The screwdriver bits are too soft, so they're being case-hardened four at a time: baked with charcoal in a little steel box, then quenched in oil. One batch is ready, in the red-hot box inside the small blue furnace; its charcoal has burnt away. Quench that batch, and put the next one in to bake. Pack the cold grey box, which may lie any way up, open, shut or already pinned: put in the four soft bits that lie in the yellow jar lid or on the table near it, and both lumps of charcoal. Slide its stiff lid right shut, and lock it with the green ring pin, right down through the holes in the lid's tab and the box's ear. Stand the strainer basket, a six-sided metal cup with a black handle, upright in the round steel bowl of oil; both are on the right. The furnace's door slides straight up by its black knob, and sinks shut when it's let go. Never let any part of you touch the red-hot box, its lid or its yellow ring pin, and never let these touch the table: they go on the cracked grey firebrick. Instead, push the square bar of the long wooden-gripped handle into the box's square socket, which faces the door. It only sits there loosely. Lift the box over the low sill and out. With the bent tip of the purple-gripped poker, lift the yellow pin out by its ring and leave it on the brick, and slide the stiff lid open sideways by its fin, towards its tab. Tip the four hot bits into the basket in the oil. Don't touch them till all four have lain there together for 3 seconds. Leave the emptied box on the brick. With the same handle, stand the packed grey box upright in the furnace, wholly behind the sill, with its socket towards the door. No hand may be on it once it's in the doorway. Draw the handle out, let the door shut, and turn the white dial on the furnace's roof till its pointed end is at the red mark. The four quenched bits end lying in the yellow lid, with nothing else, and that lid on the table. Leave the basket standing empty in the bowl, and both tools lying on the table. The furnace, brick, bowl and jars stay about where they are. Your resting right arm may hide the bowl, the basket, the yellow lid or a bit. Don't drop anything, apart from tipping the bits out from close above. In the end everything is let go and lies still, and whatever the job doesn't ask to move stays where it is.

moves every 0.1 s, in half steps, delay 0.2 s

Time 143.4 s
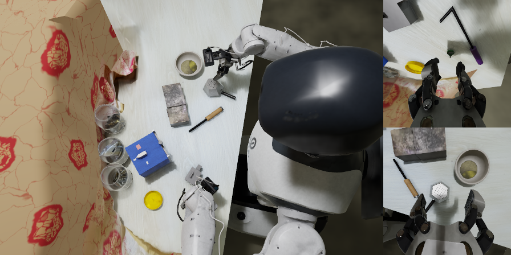C574 R520767394444582489484502599100e632721375 L497782241486599491570503428039e504678180

L503506484
L504506485498502499500
L503504490
L504502495
hold
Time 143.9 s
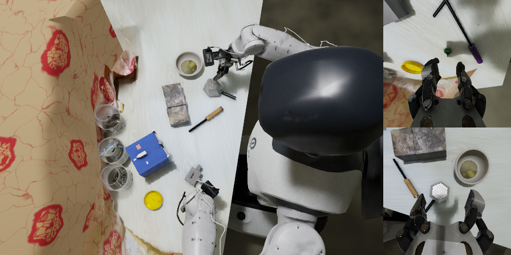C574 R520767394444582489484502599100e632721375 L497783239486599490569502427039e505678178

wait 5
L502520504
L503538505
L503538503
L501530498
L500526500500502500500
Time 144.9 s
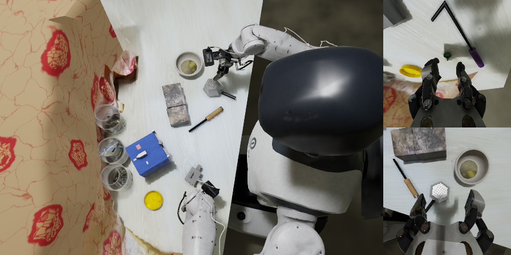C574 R520767394444582489484502599100e632721375 L498788239487599490568502427039e505681180

L500524500
L500518500
L498514499
L498514499
L498514499
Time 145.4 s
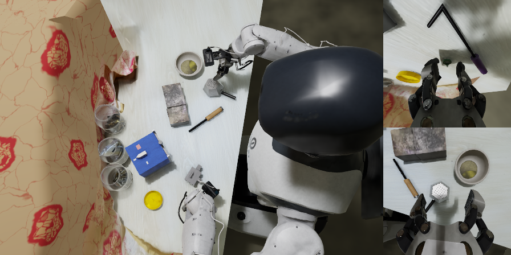C574 R520767394444582489484502599100e632721375 L498793239487599490567502426039e504684182

L499516502
L499514502
L500508500500500500461
L498502499500498500461
L497500500500498500475
